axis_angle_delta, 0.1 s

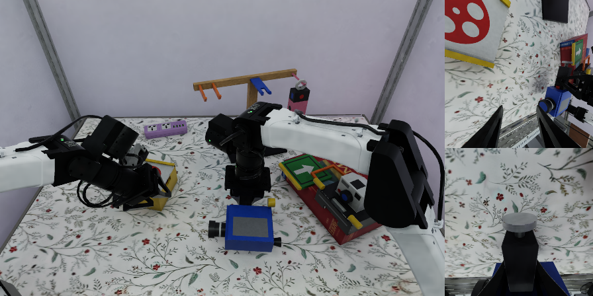R 281 -43 95, 7 2 -100, -4 -100 -3, 30. L 256 161 131, 28 -50 -82, 7 -84 53, 51. Camera -166 0 647, 76 2 -65, 1 -100 -1

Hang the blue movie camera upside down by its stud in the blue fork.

right position: 3.3 1.0 6.2; rotation: 0.41 -0.87 0.26 17.0; gripper: 1.5
left rotation: 0.80 -0.31 0.51 0.1; gripper: 5.2
